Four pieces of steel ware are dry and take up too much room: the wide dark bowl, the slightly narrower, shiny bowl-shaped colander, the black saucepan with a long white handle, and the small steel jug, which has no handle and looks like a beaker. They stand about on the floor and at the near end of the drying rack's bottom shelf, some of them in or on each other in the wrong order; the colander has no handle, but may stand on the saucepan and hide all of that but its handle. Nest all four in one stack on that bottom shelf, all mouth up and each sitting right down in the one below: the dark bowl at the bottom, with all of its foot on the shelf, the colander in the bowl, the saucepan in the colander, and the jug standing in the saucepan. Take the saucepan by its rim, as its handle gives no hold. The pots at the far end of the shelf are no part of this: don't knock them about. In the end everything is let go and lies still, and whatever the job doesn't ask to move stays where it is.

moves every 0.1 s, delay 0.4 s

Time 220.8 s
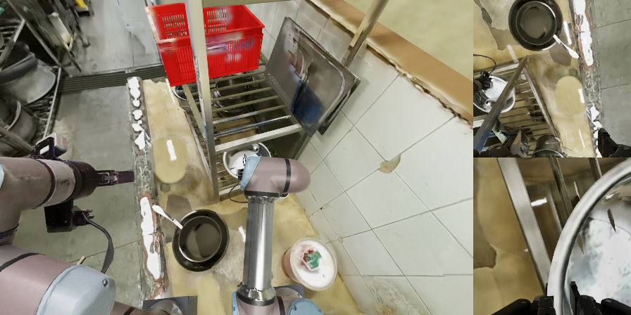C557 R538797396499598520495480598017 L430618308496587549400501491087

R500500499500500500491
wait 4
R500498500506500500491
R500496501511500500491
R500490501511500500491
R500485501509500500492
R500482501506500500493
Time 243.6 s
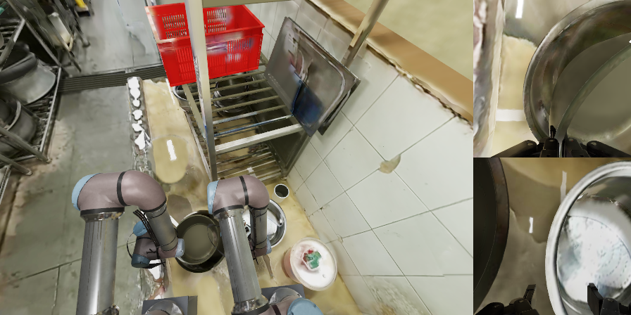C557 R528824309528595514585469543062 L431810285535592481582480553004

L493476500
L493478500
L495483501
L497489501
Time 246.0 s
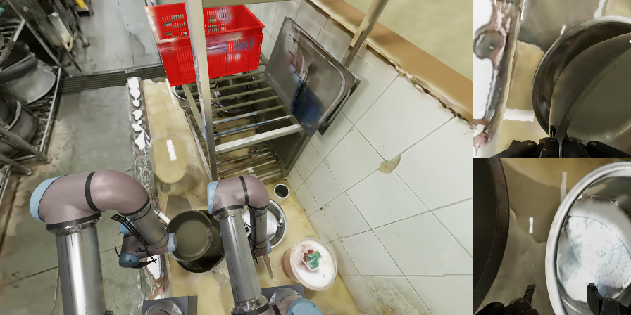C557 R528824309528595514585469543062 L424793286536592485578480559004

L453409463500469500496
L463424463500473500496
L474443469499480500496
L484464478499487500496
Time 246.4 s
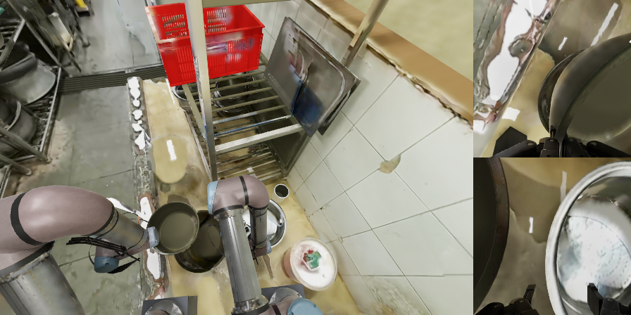C557 R528824309528595514585469543062 L410770285539592494560480577004

L492479486499492500496
L496490493500496500496
L499495496
L500498498
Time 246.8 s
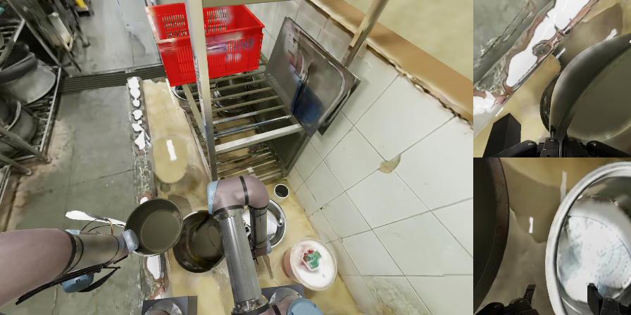C557 R528824309528595514585469543062 L399749276539592503540480590004

hold
hold
hold
hold
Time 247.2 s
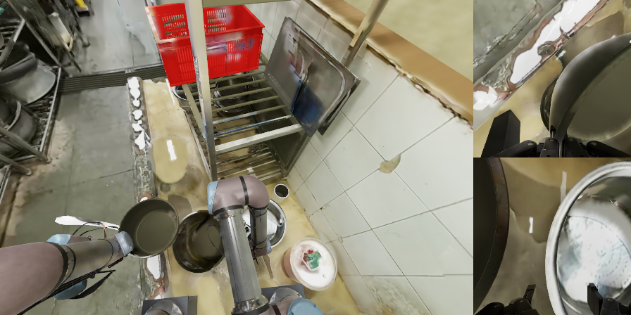C557 R528824309528595514585469543062 L398747274539592505537480591004

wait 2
R495498502498500504494
R489496505497500508494
R484494507495500511494
R482493507495501512490
R481493508494501513500
R480493509494501514500
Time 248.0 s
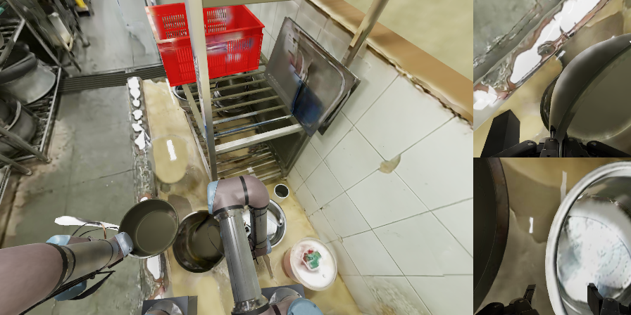C557 R528824310526596513585471543062 L399747274539592505536480591004

R479493509494501514500
R480494508494501513500
R479495509494501514500
R479496509494501514500
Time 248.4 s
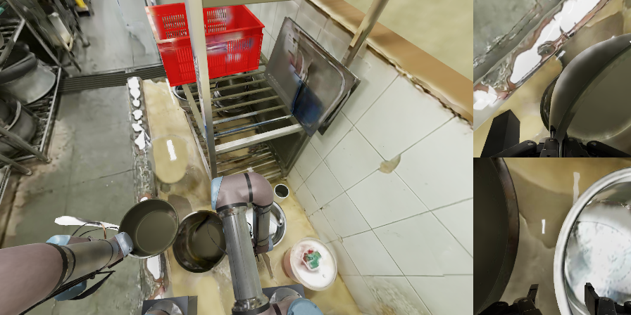C557 R524822311518598509588480543054 L399747274539592505536480591004

R479497509494501514500
R480497509494501513500
R481498509494501512500
R482499509495501512500
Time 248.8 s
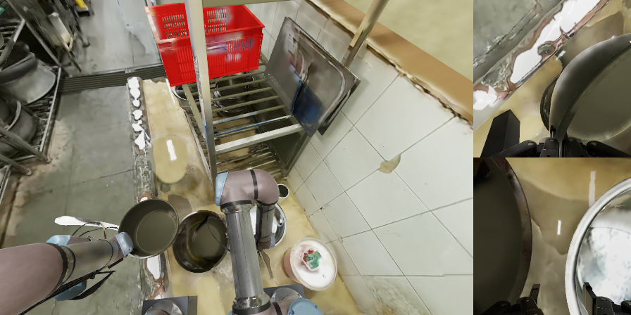C557 R519821313507600504590492543052 L399747274539592505536480591004

R483500508495501511500
R485500507496501510500
R486501507496500509500
R488500506496500508500
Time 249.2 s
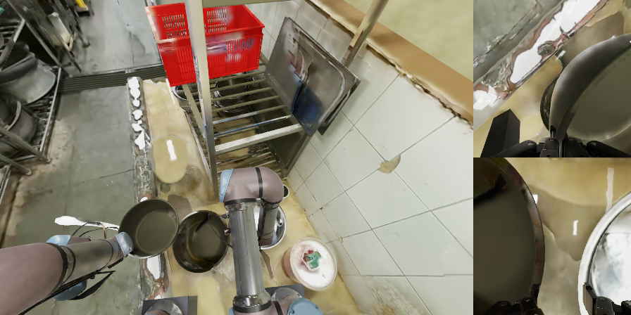C557 R514821315495600498590506542052 L399747274539592505536480591004

R490500505497500507500
R491500505497500506500
R492501504498501505500
R492501504498501505500
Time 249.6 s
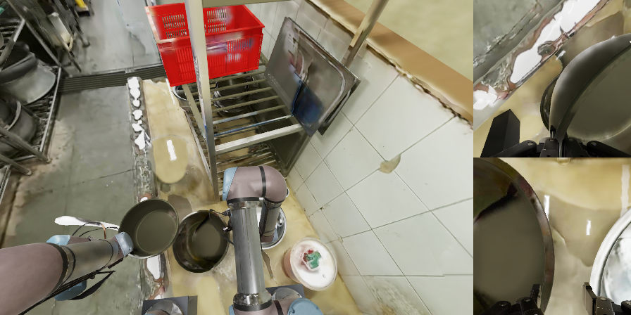C557 R510821317487599495590514542052 L399747274539592505536480591004

R492501504498501505500
R493501503498500504500
R494501503498500504500
R494501502498500504500
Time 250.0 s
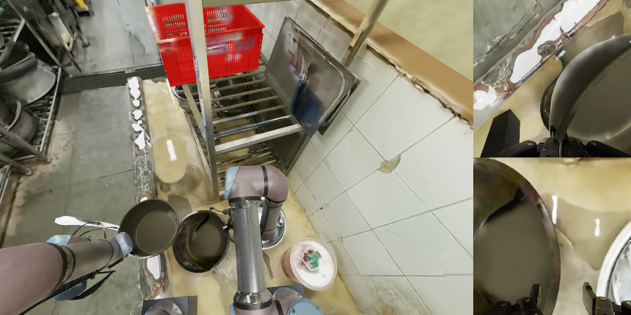C557 R508821318482598492589520541052 L399747274539592505536480591004

R495501502499500503500
R495501502499500503500
R496501502499500503500
R496501502499500503500
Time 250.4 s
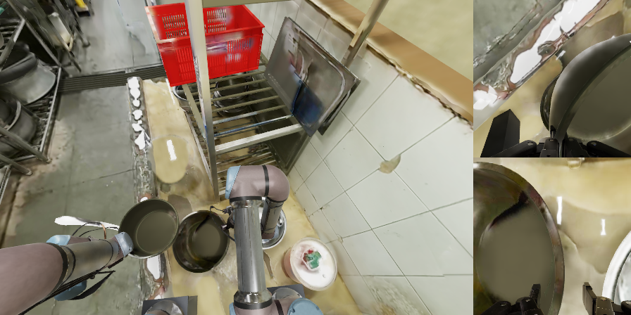C557 R507821318479597491589523540052 L399747274539592505536480591004

R496502501498500503500
R496502501498500503500
R496502500498500503500
R496502500498500503500
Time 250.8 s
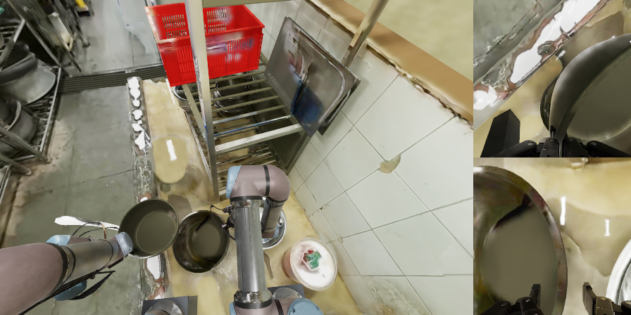C557 R505821319476597490588526540052 L399747274539592505536480591004

R496502500
R496502501
R496501500499500502500
R497501500
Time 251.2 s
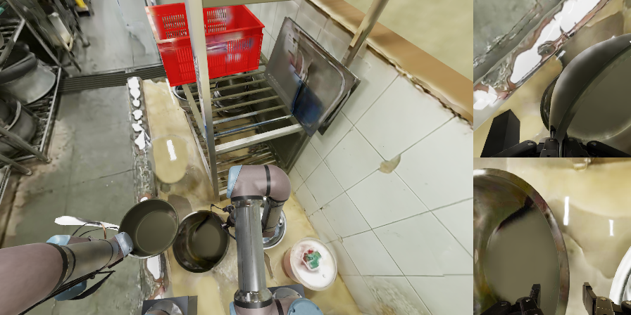C557 R504821320474596489587529539052 L399747274539592505536480591004

R498501499
hold
hold
hold
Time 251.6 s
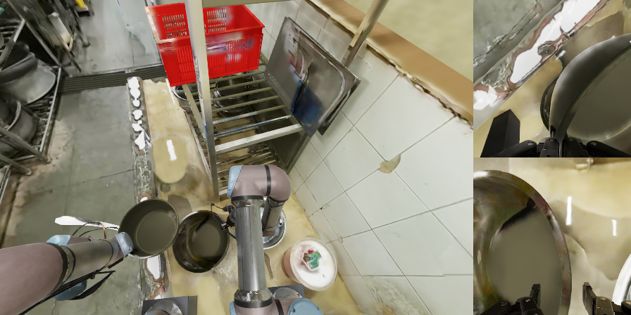C557 R503822320472595488587531539052 L399747274539592505536480591004

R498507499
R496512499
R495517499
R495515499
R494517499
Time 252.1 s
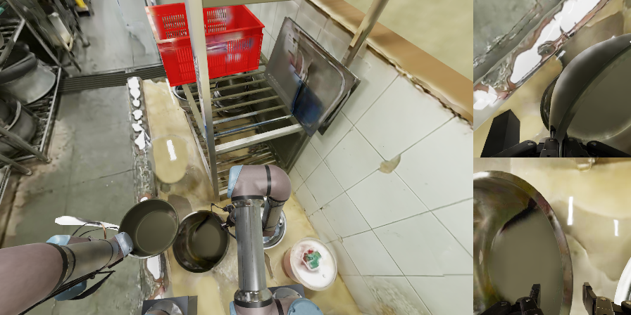C557 R503822320471595487587531539052 L399747274539592505536480591004

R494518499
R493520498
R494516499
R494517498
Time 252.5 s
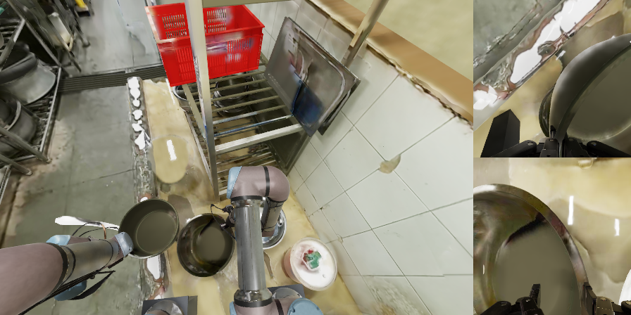C557 R502826319471595487587531539052 L399747274539592505536480591004

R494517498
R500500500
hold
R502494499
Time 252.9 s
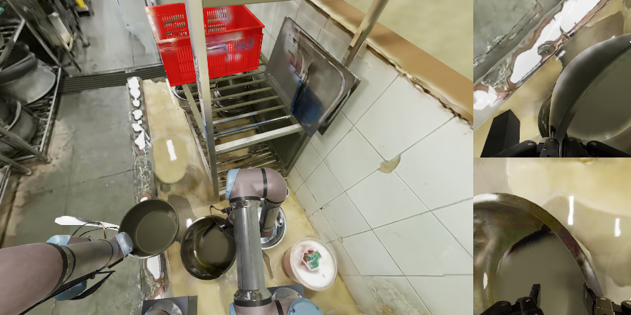C557 R501830319471595487587531539052 L399747274539592505536480591004

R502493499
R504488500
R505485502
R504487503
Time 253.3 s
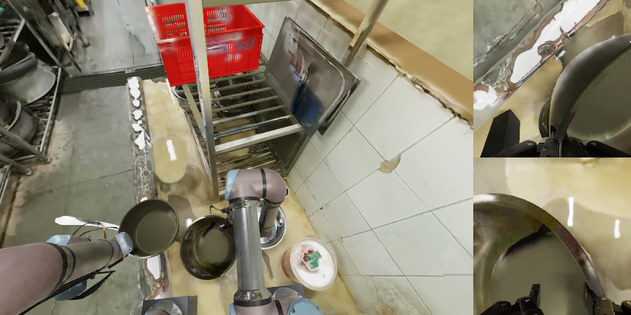C557 R501830320471595488586531539052 L399747274539592505536480591004

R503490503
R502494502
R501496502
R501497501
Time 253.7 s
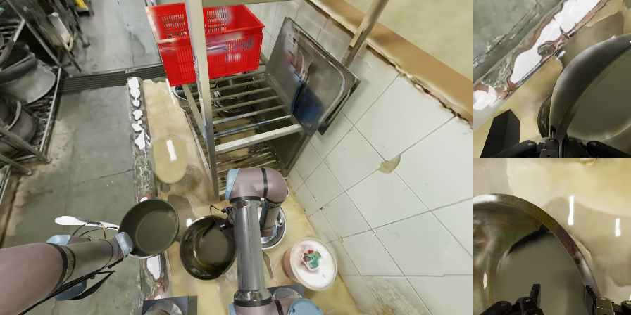C557 R501827319471595487587532539052 L399747274539592505536480591004

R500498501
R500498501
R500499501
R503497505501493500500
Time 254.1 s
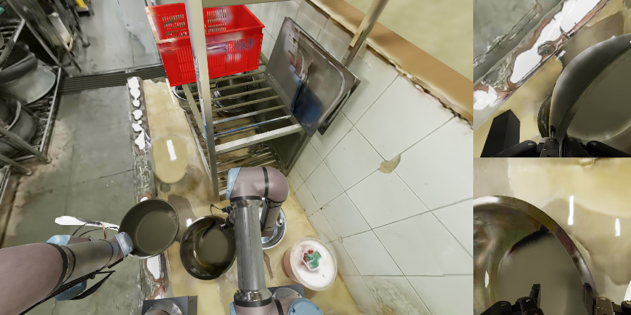C557 R502826320471595487587532539052 L399747274539592505536480591004

R507495508501486500500
R510495511501479500500
R512495513501474499500
R510499512501472499500
R508503510500471499500
R504509506500477499500
R500513502500484500500
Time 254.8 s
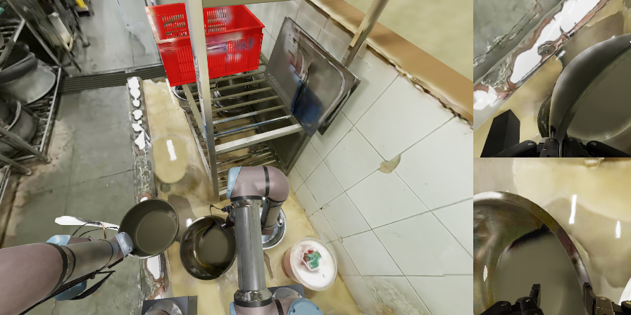C557 R503826321472595485582532547052 L399747274539592505536480591004

R499513501500491500500
R497515497500495500500
R497516497
R497513497
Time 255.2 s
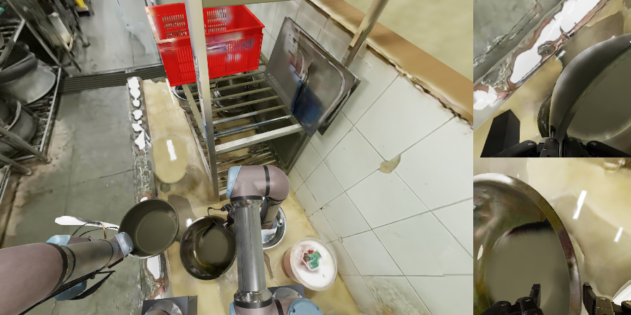C557 R505827323478595479569531566052 L399747274539592505536480591004

R498510498500500500460
R499506499501500500460
R499503500500500500460
hold
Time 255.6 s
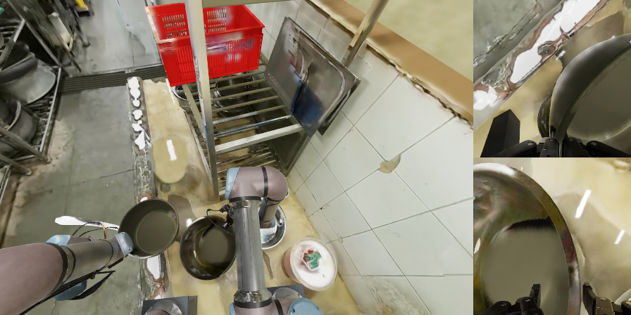C557 R505830322478595478566531568052 L399747274539592505536480591004

R499500500500500500460
R499500500500500499475
R499500499500500499488
R500500500500500499488
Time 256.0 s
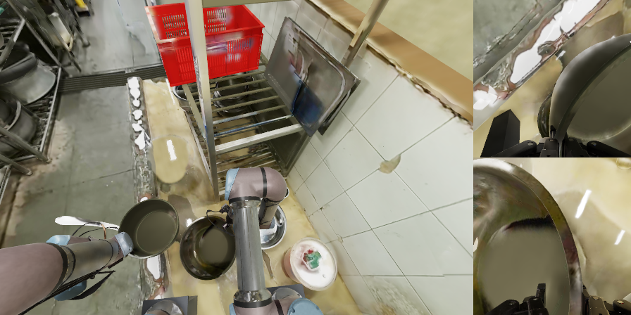C557 R504832322478595478566531568032 L399747274539592505536480591004

R500500500500500500493
R500500500500500500494
R500500500500500500494
hold
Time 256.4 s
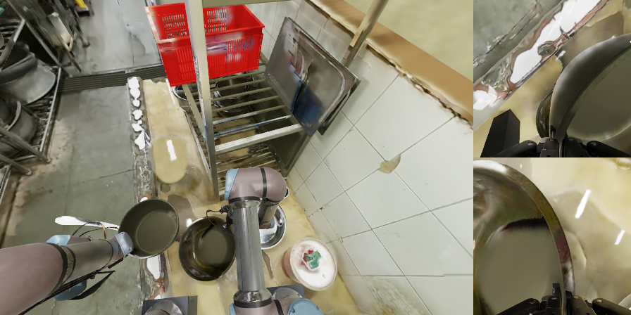C557 R504832322478595478566531568006 L399747274539592505536480591004

hold
hold
hold
R500498500496500504495
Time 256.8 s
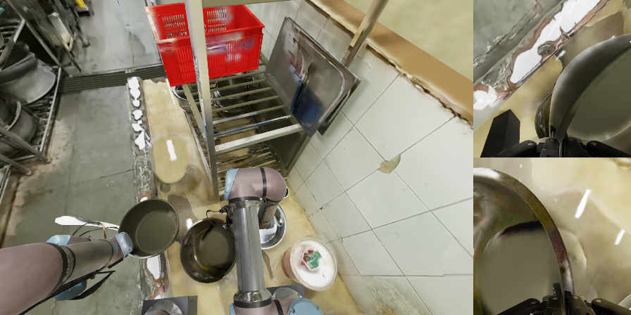C557 R504832322478595478566531568005 L399747274539592505536480591004

R500496499492500508495
R500490499492500508495
R500484500494500506495
R499480502497500504496
R499477503
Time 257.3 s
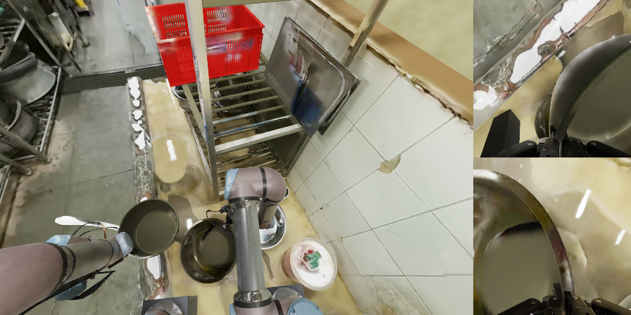C557 R504832322477594476566533568004 L399747274539592505536480591004

R499475502
R500474502
R500480502
R500486502
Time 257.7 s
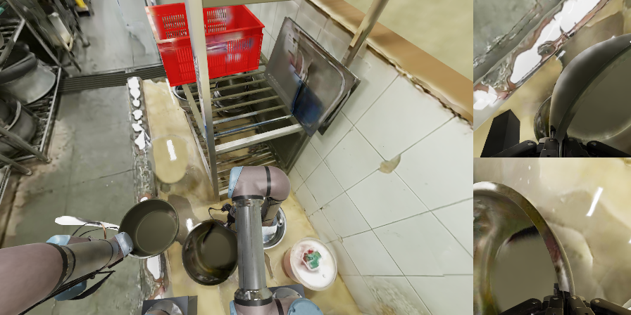C557 R504829321473592471564540566003 L399747274539592505536480591004

R500491501
R500495501
R500496501
R499497502
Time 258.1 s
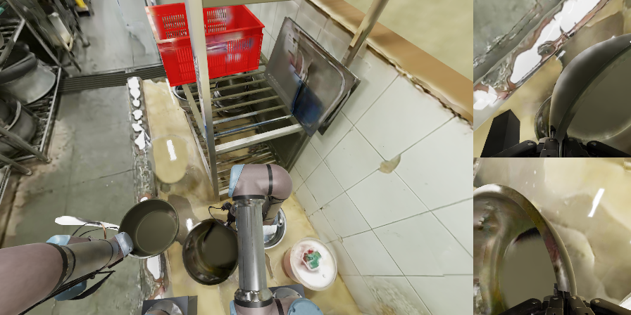C557 R504824322472592471564540566003 L399747274539592505536480591004

R499498502
R499498502
R499498502
R499498502
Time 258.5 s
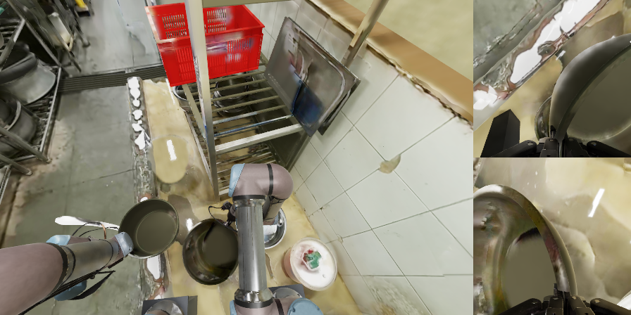C557 R504823321472592471564540566003 L399747274539592505536480591004

R499498502
R500498502
R500499501
R500499501
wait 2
R500506500
R500512499
R500518499
R500519498
R500521498
R500523498
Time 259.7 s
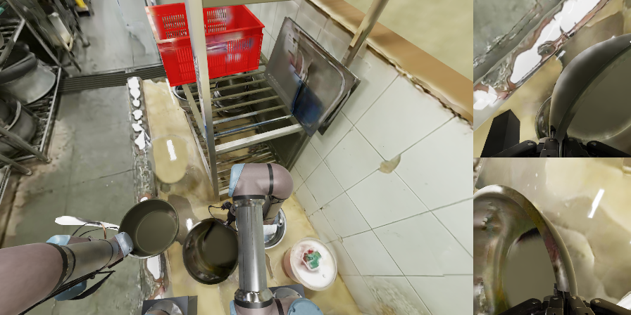C557 R504822322472592471563540566003 L399747274539592505536480591004

R500519499
R501516499
R501513498
R501509498499500500515
